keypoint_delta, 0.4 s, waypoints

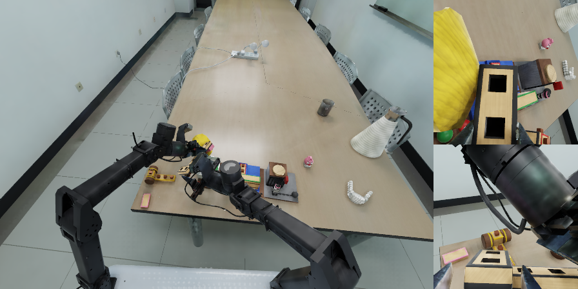R -88 575 390, -85 22 49, 49 -4 87, 52. L -53 598 511, 76 51 40, 64 -67 -38, 31. Camera 820, 1 74 67, 100 -2 0

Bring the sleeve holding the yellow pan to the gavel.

R497500503496500494500500502 L500500500480520512520478489
